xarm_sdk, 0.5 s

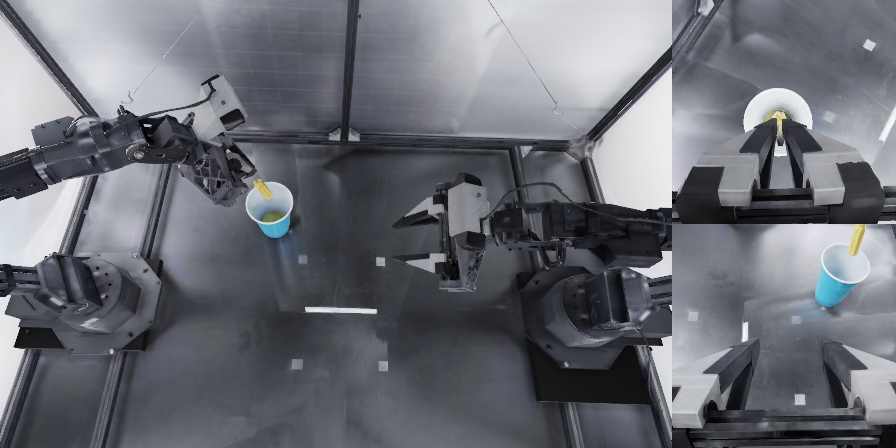R 50 -81 276, 10 81 -58, 99 -1 16, 43. L 180 165 259, 31 -51 -80, -85 -52 0, 3. Camera -185 23 839, 42 -1 -91, 3 -100 2
right.set_servo_cartesian([49.5, -80.8, 275.6, 164.8, -53.3, 102.0])
right.set_gripper_position(648)
left.set_servo_cartesian([179.6, 164.9, 259.4, -179.8, -36.5, -58.8])
left.set_gripper_position(52)

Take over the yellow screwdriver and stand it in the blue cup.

right.set_servo_cartesian([49.5, -80.6, 274.9, 164.8, -53.2, 102.0])
right.set_gripper_position(665)
left.set_servo_cartesian([180.6, 167.8, 206.4, -179.9, -36.5, -58.6])
left.set_gripper_position(0)
